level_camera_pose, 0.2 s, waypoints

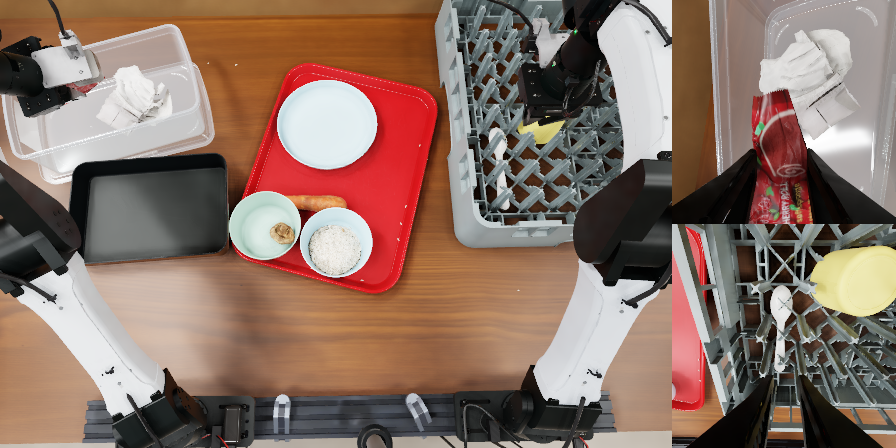R 307 629 371, 0 100 -2, 100 0 1, 22. L -430 658 450, 19 87 46, 30 39 -87, 38. Camera 789, 0 95 30, 100 0 0
R577657343500600498600500501022 L392665362519587546530539413038

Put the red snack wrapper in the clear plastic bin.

R577657343500600499600500501022 L390675362521589541529535411036
